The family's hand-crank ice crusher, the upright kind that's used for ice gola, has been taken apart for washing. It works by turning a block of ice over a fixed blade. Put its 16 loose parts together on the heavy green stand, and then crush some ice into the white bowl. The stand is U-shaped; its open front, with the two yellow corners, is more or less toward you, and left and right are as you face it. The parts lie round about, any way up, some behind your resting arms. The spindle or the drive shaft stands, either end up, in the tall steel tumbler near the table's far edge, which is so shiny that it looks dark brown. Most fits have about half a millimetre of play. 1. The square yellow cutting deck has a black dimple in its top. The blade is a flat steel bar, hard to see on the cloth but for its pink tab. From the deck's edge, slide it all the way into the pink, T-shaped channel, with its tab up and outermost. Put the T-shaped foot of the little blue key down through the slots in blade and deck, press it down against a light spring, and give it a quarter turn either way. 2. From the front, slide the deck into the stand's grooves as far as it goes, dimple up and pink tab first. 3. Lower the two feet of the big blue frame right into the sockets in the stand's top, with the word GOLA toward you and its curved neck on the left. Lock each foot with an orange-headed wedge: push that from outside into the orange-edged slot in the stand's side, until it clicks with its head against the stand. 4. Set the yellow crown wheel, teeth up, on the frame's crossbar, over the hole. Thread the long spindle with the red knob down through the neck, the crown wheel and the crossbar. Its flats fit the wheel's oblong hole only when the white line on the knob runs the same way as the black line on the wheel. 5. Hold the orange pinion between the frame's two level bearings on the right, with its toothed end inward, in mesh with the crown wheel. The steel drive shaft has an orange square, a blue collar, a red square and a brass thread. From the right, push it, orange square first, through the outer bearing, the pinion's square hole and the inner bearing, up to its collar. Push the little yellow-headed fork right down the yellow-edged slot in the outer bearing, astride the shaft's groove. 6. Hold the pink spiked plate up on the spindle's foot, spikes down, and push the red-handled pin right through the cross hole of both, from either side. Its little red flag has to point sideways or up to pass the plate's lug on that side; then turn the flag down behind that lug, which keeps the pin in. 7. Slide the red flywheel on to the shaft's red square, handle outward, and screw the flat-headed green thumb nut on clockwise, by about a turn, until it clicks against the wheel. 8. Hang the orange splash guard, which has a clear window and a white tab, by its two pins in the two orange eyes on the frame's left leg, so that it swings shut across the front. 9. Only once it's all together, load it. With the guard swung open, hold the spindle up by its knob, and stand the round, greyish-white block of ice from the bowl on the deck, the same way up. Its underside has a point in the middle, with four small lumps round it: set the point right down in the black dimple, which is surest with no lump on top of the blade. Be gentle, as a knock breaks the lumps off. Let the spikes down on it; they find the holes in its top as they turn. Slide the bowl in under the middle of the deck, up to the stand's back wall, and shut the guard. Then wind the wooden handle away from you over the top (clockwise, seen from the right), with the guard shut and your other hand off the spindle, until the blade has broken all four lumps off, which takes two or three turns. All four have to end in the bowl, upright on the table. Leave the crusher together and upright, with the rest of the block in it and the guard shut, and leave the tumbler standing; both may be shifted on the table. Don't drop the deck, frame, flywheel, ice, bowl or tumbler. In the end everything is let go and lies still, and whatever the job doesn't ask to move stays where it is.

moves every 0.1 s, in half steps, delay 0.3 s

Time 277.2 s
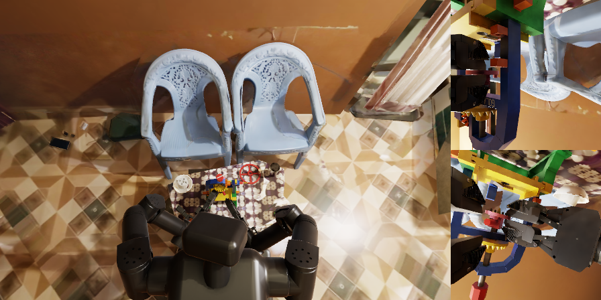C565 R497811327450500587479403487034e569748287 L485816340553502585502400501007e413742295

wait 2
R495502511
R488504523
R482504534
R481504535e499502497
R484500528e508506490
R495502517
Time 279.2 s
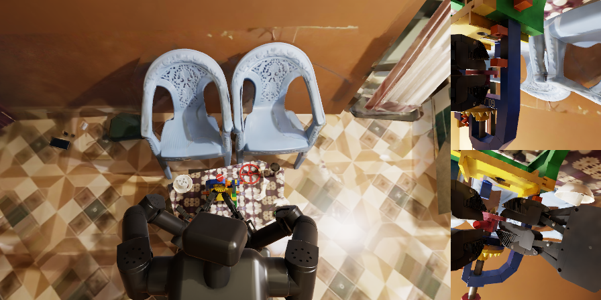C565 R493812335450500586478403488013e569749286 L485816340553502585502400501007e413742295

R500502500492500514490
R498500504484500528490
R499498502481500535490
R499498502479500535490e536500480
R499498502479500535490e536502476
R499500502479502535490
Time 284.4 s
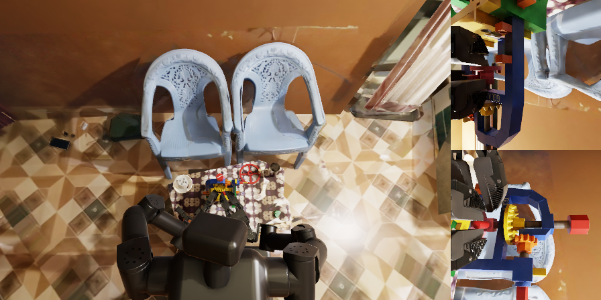C565 R493812335450501586586501550013e578756266 L484814337554500584501400500021e412742295

R500506500 L483512489
R500512500 L487510495
R500522500 L488510497
R500528500 L487510499
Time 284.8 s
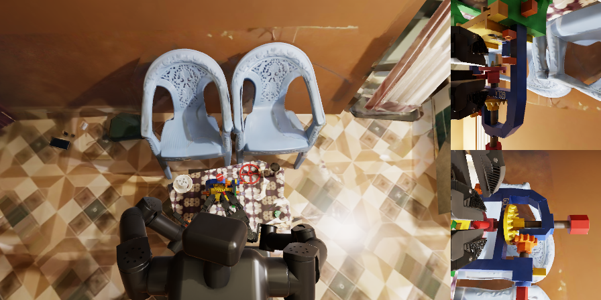C565 R493812335450501586586501550013e577756266 L481815332554500584501400500021e410742293

R500526500 L487510499
R500524500 L487510499
R500518500 L487510499
R500516500 L492508499
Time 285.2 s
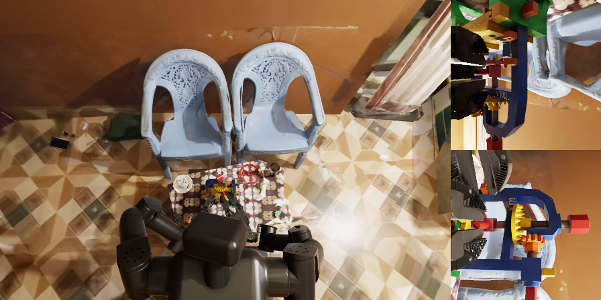C565 R493816335450501586586502550013e574758265 L481815331554500584501400500021e410742293

R500508500 L496506500
L497504501e492502492
L497504501e492502492
hold
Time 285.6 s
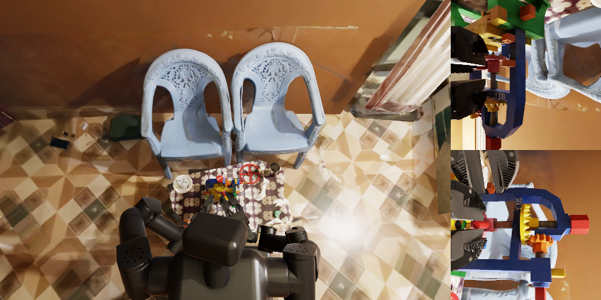C565 R493819335450501586586501550013e571760264 L480815331553501585501400501021e409742293

hold
hold
R500502500499500502515
R500502500499500502515
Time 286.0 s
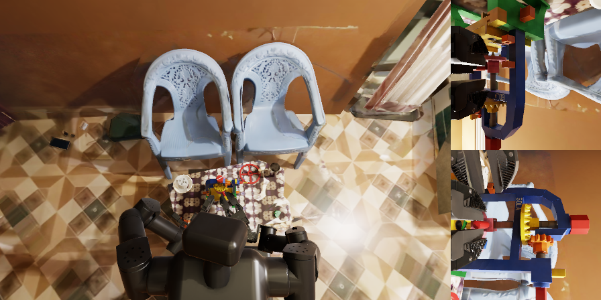C565 R493819335450501586586501550013e571760264 L480816331553502585502400501021e408743292

R500500500500500500513
R503502499501502498506
R504502500
R503502499
R503504499
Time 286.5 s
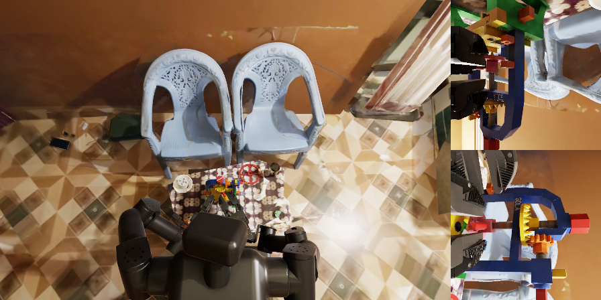C565 R492819335450500587587502550026e570760264 L480816331553502585502400501021e408743292

R503504499
R513502479
R525500461
R533504457498496495500
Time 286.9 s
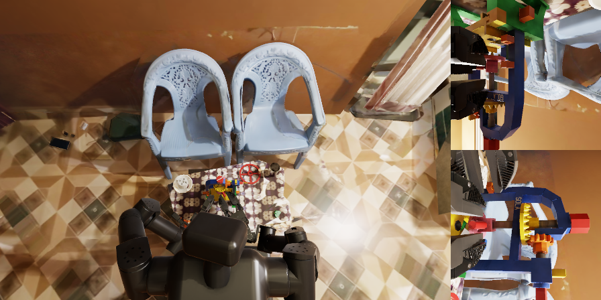C565 R492819335450500587587502550026e571760263 L480816331553502585502400501021e408743292

R532506465499492491500
R533504488502486479500
R534504501503482471500
R543500518505476461500
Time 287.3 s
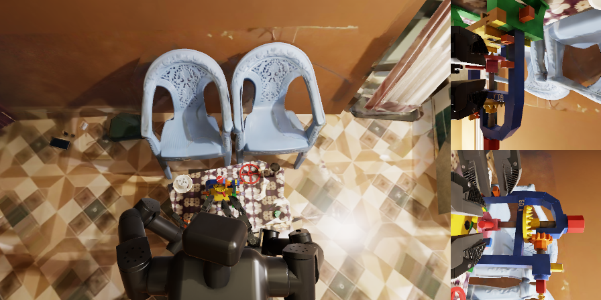C565 R496819329449502586586500551026e576758262 L480816331553502585502400501021e408743292

R544500520506468453500
R552498530508466449500e586416527
R551498529508466449500e575418518
R552498532508468449500
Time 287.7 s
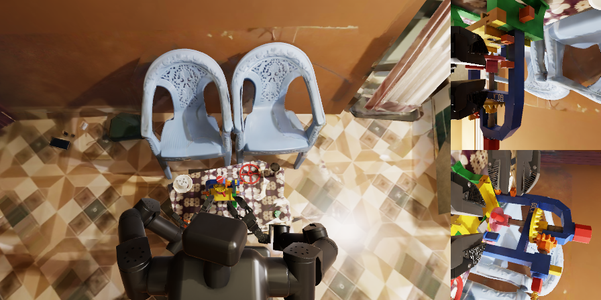C565 R504821329438514577575480563026e590748267 L480816331553502585502400501021e408743292

R549496533508468449500
R549500533508468449500
R547502532508466449500
R546506536508466449500
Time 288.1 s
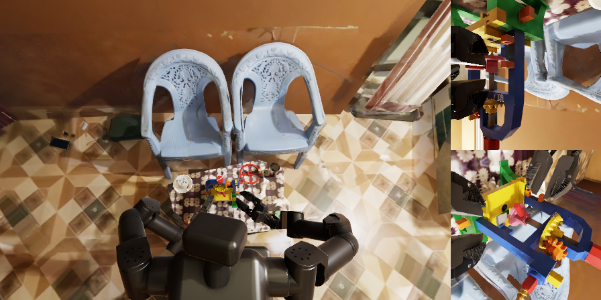C565 R514823334430536561544454577026e603733271 L480816331553502585502400501021e408743292

R544510540508468449500
R542512541508468449500e501474520
R542516541506468448500e495482524
R537516548508470449500
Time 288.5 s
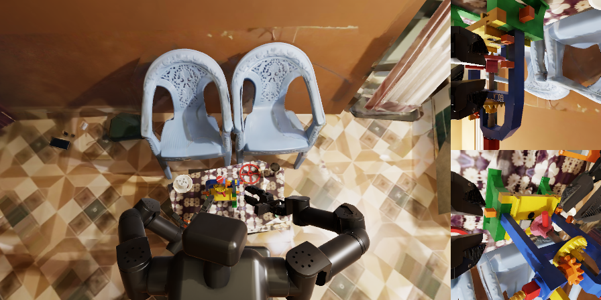C565 R523825340434559546504442581026e608721276 L480816331553502585502400501021e408743292

R531518550510468450500
R533522546508466449500
R537526546506468448500
R537524548506468448505
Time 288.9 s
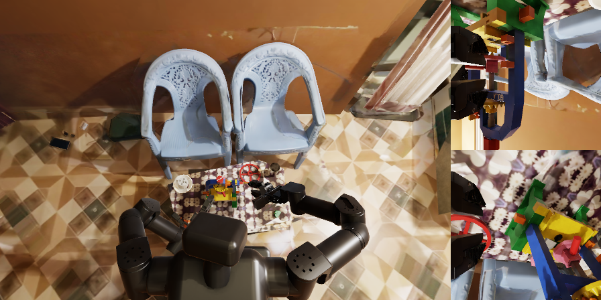C565 R530829347451580535463444574026e606717282 L480816331553502585502400501021e408743292

R539526546507468447505
R539526546509466447505e447506545
R539526546508466449500e444510542
R534524538506472455500
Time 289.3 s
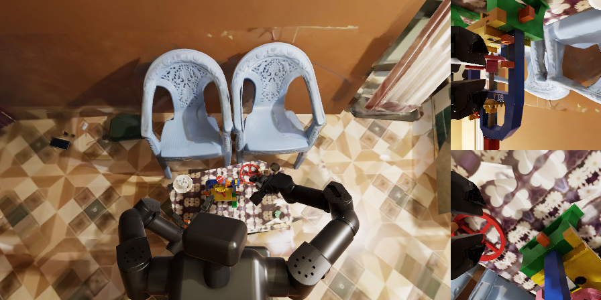C565 R537834355475592529429462559028e598716293 L480816331553502585502400501021e408743292

R529522534503476460500
R524516525503482471500
R522510520504488480500
R516504509502496490500
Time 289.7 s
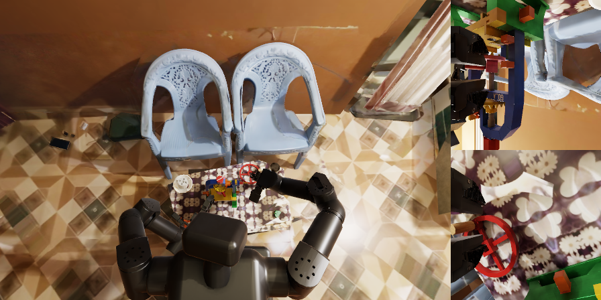C565 R543840364503595531408491537032e586717301 L480816331553502585502400501021e408743292

R507502503
R506500502
R506500502
R504500502
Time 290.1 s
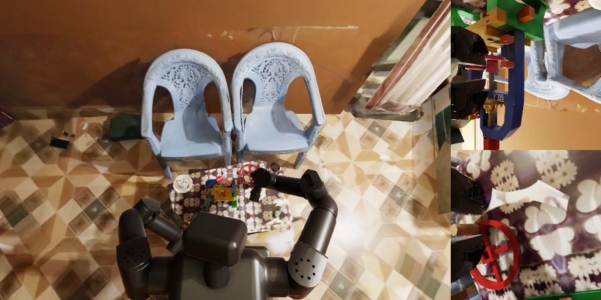C565 R545841366509594532405498532032e582718304 L480816331553502585502400501021e408743292

R504500502
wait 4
R504514506499498497500
R506528511
R506542511
R511550511
R510540506
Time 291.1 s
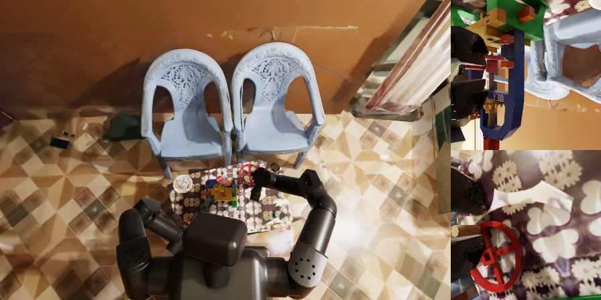C565 R546842368510594533405499532032e580719304 L480816331553502585502400501021e408743292

R507528503
R504516502
R501512498
R502508496498500499469
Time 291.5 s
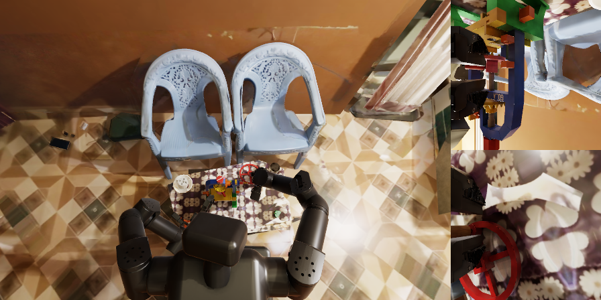C565 R547850370510594533405499531032e574724304 L480816331553502585502400501021e408743292

R498506495498500499469
R497504497498500499477
R500504496498500499491
R500504494500500500491
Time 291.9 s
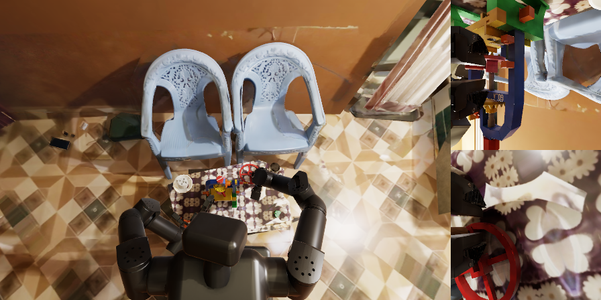C565 R548851371511594532405500532018e573725304 L480816331553502585502400501021e408743292

R500504494500500500491
R500504494
R500504494
R500504494
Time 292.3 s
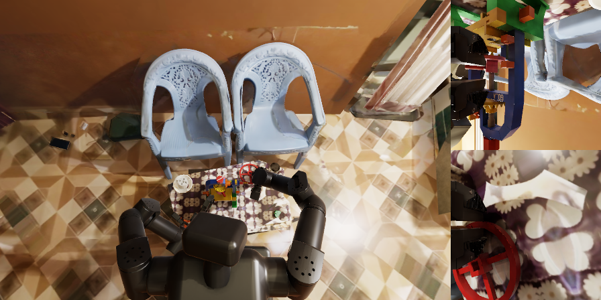C565 R547851371511594533405500532010e573725305 L480816331553502585502400501021e408743292

R500504494
R500504494
R500504494
R500502496
R500502496
R500492496
R500480496
R499468502
R497460512
R497466512
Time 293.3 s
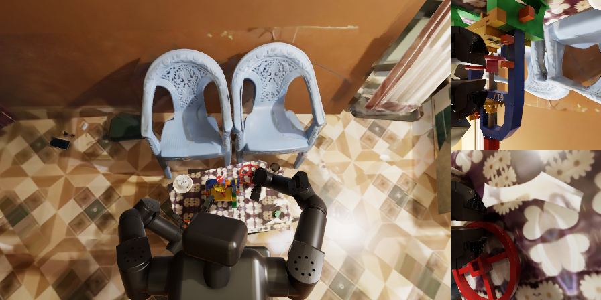C565 R548851369511594531405501531010e574724304 L480816331553502585502400501021e408743292

R495474511
R498484510
R497490512
R500492511
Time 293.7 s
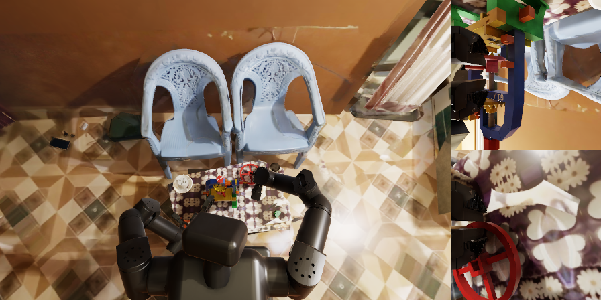C565 R548846369511594531405501531010e577721305 L480816331553502585502400501021e408743292

R498492510
R498492510
R500492511
R499492513
R499492513
R500494511
R498494510
R498494510
R498494510
R498494510
R496494509
R498496506
R498498504
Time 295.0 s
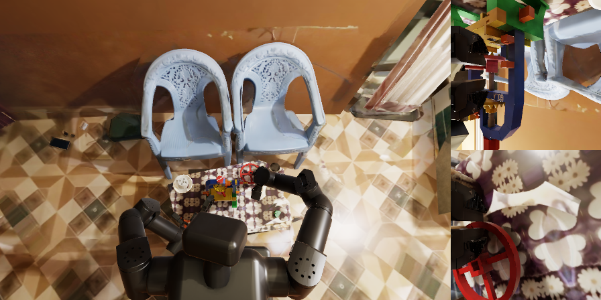C565 R548845369511594532405501532010e578720305 L480816331553502585502400501021e408743292

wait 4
R500484496500500511491 L501486498492494488509
R502470490502498522491 L503474499484490476508
R511454485503498536491 L504458500475486461520
R507446479501498544491 L506446502471482454517
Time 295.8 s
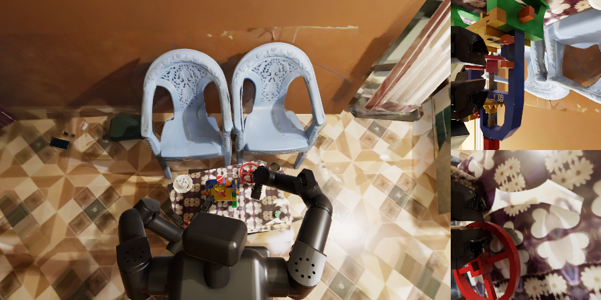C565 R547844370509594532405499531010e579719304 L480816331553502585501400502022e408742292

R509440478501498546491 L506442502469480450524
R507440479501498546491 L506442500469480450517
R507442479501498544491 L506444502470480453511e454490475
R507444479503498545491 L507444503470482451500e456494469
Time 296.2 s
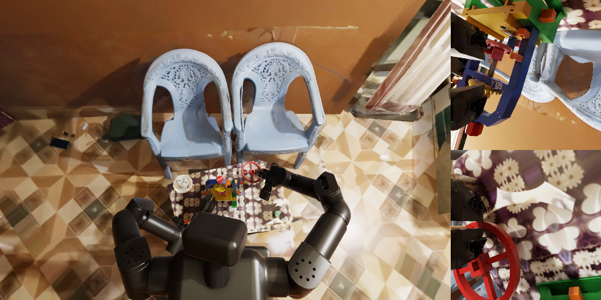C565 R548835367484593534408474529010e593713298 L480808330544505589473406519041e402740291

R504448476503498545491 L506446502469480450500
R506452474501498544491 L507448503469480450500
R501460472501498544491 L512448507469482450500
R500468470501498544491 L513450510469482450500
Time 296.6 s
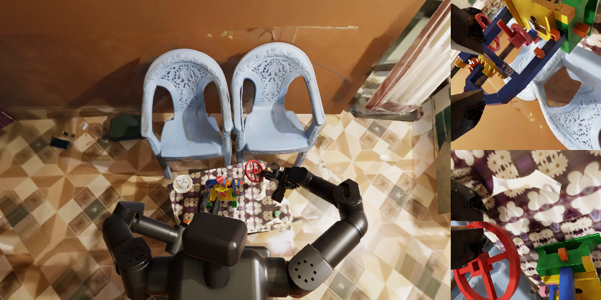C565 R548823363454582535421444526010e604709289 L482797331535512593440427532054e394737287

R491476464500498543491 L514448514469480450500
R487482462500498543491e494538489 L515450515469480450500e486502481
R476490460500498543491e486550492 L514454514473484456500e488504482
R472496458499500545491 L512462513477486462500
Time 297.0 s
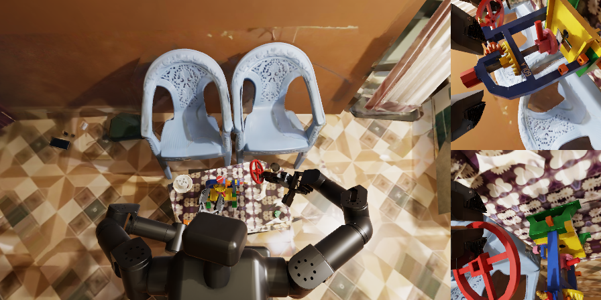C565 R547814358429561535444421523010e607710285 L484787332528522593415460535054e389736284

R465502453500498543491 L509472510483490473500
R464508451500498543491 L508480508488492482500
R461508454499498539491 L503490503493496491500
R457510456499498534491 L502496501
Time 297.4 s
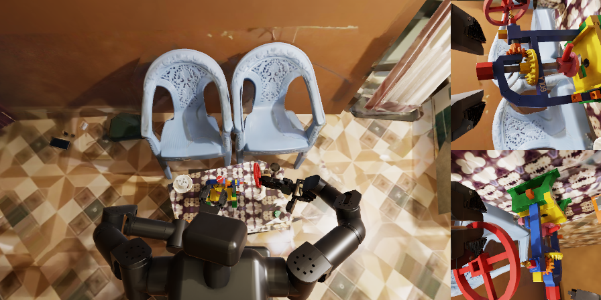C565 R541810350412534534472406521010e603719284 L486779335526532591405492529054e388736282

R464508472500498522491
R470510483499498508491
R480504496
R479502498
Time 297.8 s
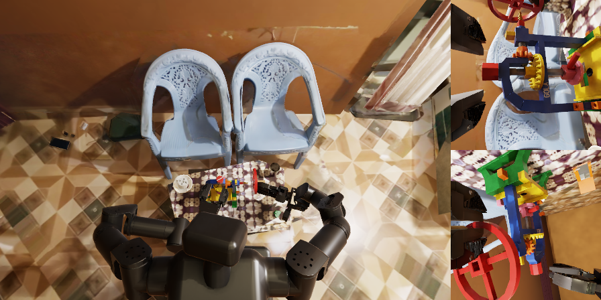C565 R532809342406509532498402520010e595730286 L487777335525534591404499527054e388736282

R486500498
R494500498
hold
hold
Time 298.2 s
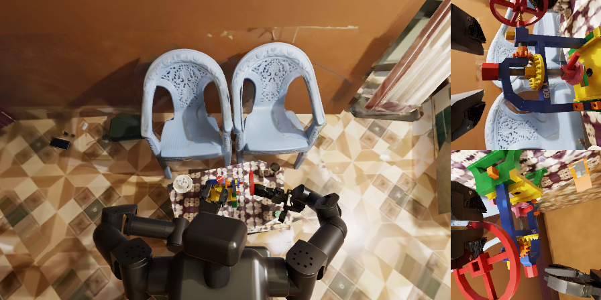C565 R528810341405507532499402520010e593732286 L487777335525534591404499527054e388736282

hold
R494502500502502501491
R490502504506502500491
R481502503
R474500500
R471500497
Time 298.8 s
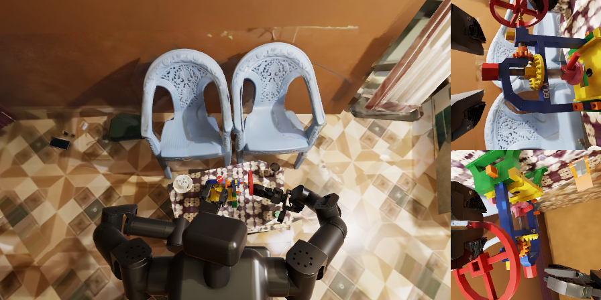C565 R527810341406507532500402519010e593732286 L487777335525534591404499527054e388736282

R475498498
R481500499
R486498498
R494500500
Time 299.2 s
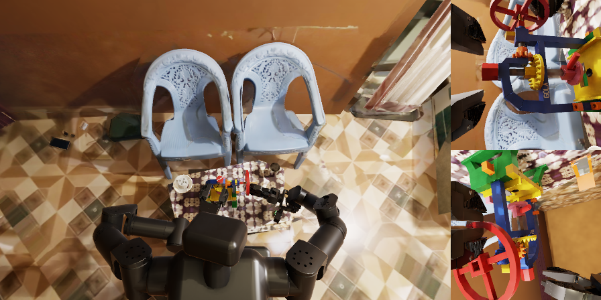C565 R522811342406506533499401517010e593733286 L487777335525534591404499527054e388736282

hold
hold
hold
hold
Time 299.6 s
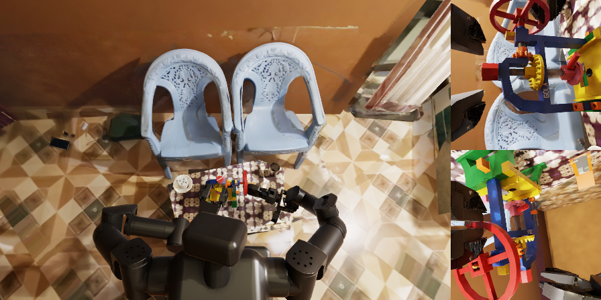C565 R520811341406506533500401517010e593733286 L487777335525534591404499527054e388736282

R494500498
R490500498
R487500499
R487500499
R485500500
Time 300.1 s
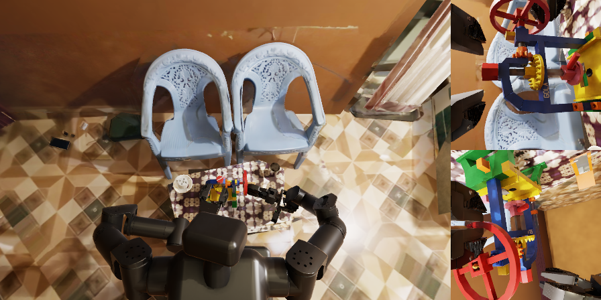C565 R520811341406506533500402517010e593733286 L487777335525534591404499527054e388736282

R483500499
R487500499
R487500499
R487500499
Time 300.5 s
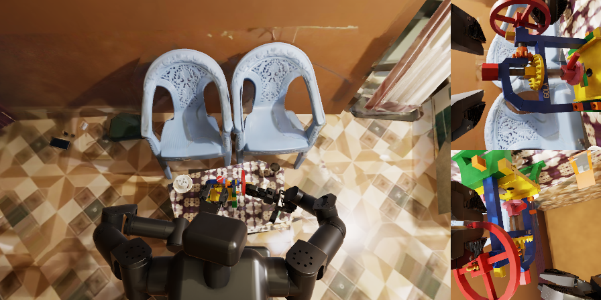C565 R517811341406506533500402517010e593733286 L487777335525534591404499527054e388736282

R487500499
R494500500
hold
hold
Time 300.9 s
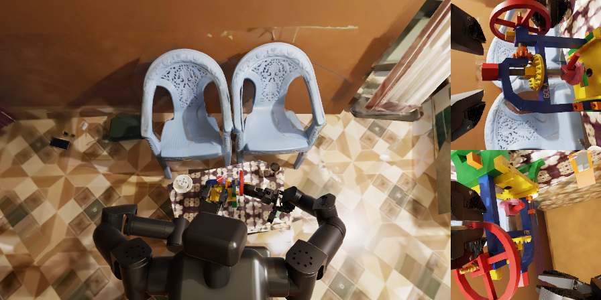C565 R515811341406506533500402517010e593733286 L487777335525534591404499527054e388736282

hold
R497500501503498499515
R498500499501498498515
R498500499500500500513
R502500501500500500506
hold
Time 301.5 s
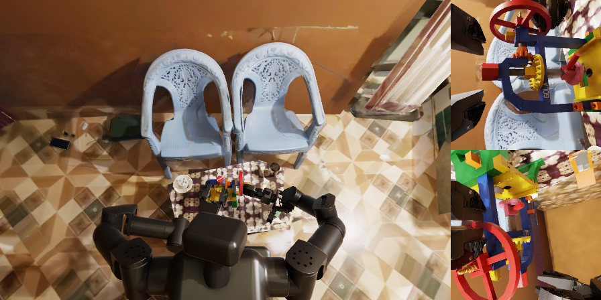C565 R514811341406506532500401517015e592733286 L487777335525534591404499527054e388736282

hold
hold
hold
R525500493
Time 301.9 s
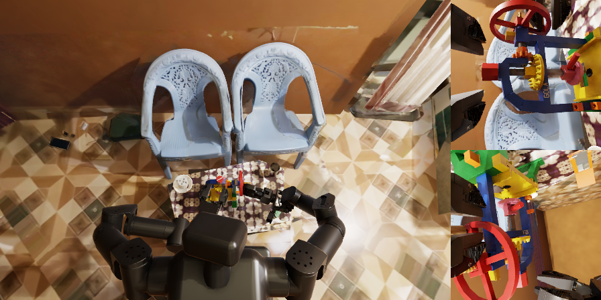C565 R514811341406506532500401517024e593733286 L487777335525534591404499527054e388736282

R545498484
R565506479492506499500
R566512477481512499500
R567528469463522500500
R568540461452528502500
R567546454445530501510
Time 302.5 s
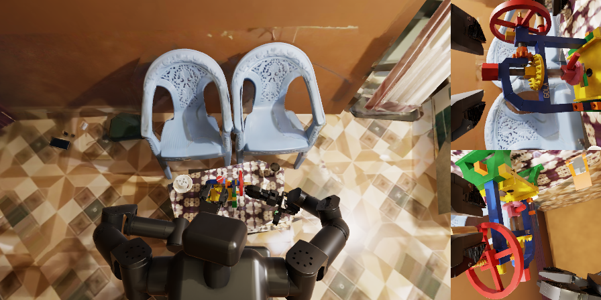C565 R523811339406507534500402520024e596731283 L487777335525534591404499527054e388736282

R568548455444532501510
R568546455443532502514
R567546454443532502510
R567546454445532501512e534484449
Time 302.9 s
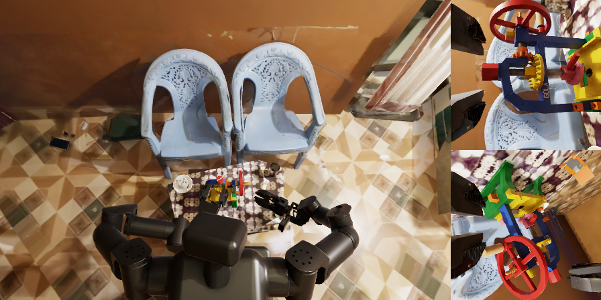C565 R538819332416523550510417555030e604729275 L487777335525534591404499527054e388736282

R567544452445532501508e532480448
R567542454445532503511
R565542458445532503508
R567546454444532501512
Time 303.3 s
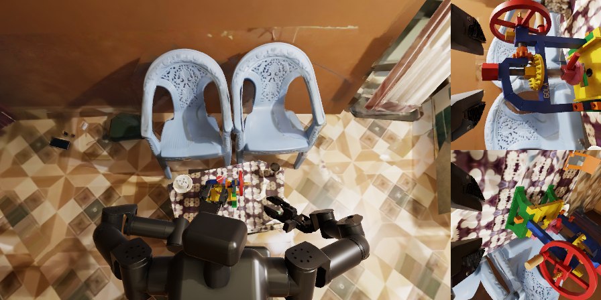C565 R551828325427541555525441577042e610726267 L487777335525534591404499527054e388736282

R567546454444532501509
R555536462452528502510
R548530468459524500507
R533522477470516500506
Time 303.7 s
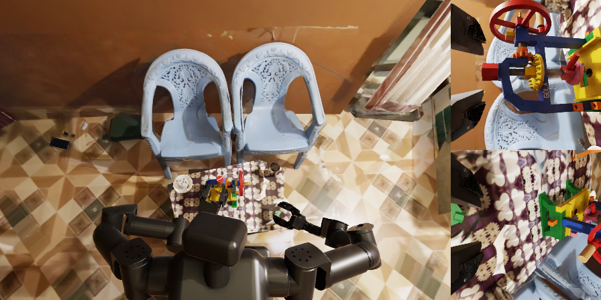C565 R565837316439562550546476586053e615721261 L487777335525534591404499527054e388736282

R523514486480512501500
R511506494491506501500
R506502496
hold
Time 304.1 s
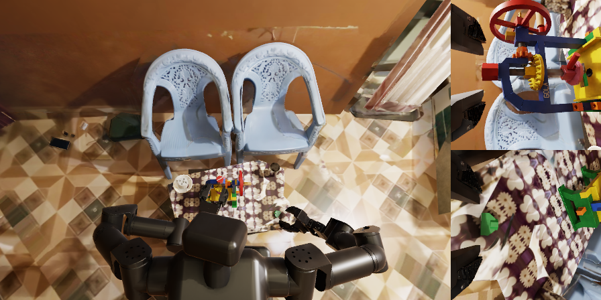C565 R574843311446574540559500580063e617717258 L487777335525534591404499527054e388736282

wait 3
R494510504 L504504510
R487522510 L508508523
R477532514 L512510533503502499500
R476536516 L518508535
